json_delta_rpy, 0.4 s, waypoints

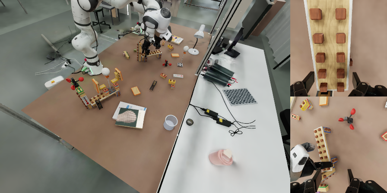R 526 -220 302, -22 42 -88, 54 -70 -47, 55. L 352 -107 78, -13 -19 -97, 77 -63 2, 77. Camera 865 -1173 860, -23 55 -80, 89 46 6

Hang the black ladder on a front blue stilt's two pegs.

{"right": {"position": {"x": 29.0, "y": -57.7, "z": -62.6}, "rotation": {"roll": 3.7, "pitch": -10.0, "yaw": 12.8}, "grip": 0.61}, "left": {"position": {"x": 11.5, "y": 18.3, "z": 34.3}, "rotation": {"roll": -0.9, "pitch": 1.0, "yaw": -0.1}, "grip": 0.87}}
